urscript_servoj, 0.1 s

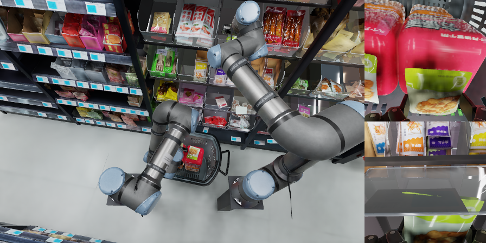R joints -64 -94 -90 -52 69 -152, 676 -234 1100, 62 -9 -78, 15 99 0, 77. L joints -116 -177 -123 55 104 -199, 359 60 346, 48 3 -88, 4 100 6, 75. Camera -171 -4 1775, 47 2 -88, 3 -100 -1
servoj([-1.1138, -1.6402, -1.5765, -0.9081, 1.2024, -2.6536]) # right
rq_move(31) # right
servoj([-2.0183, -3.0871, -2.1406, 0.9628, 1.8104, -3.4817]) # left
rq_move(38) # left

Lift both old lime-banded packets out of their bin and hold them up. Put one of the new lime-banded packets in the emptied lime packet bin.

servoj([-1.1146, -1.6269, -1.4425, -1.0951, 1.2316, -2.6462]) # right
rq_move(33) # right
servoj([-2.0192, -2.8839, -2.3041, 0.9233, 1.8109, -3.4826]) # left
rq_move(40) # left
